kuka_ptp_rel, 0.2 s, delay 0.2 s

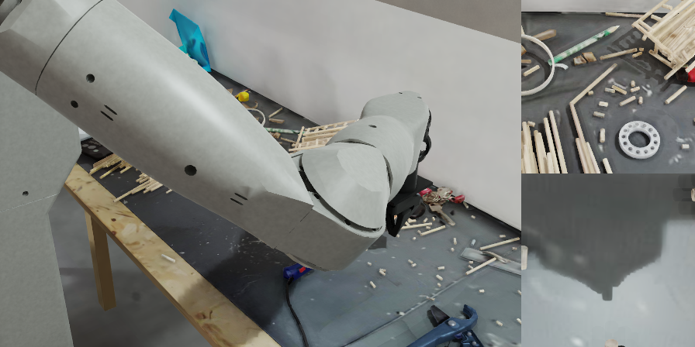R joints -43 -39 60 77 29 -26 78, 616 -235 44, 0 0 -100, 100 8 0, 4. L joints -31 4 2 -126 5 26 0, 450 233 163, 94 -2 -34, -2 -100 1, 89. Camera -136 -877 703, 51 70 -49, 81 -59 0

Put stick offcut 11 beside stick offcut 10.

R: PTP_REL {A1 0.61, A2 -1.24, A3 0.41, A4 4.78, A5 0.49, A6 -2.90, A7 1.26}
R: GRIP(0.0)
L: GRIP(89.4)
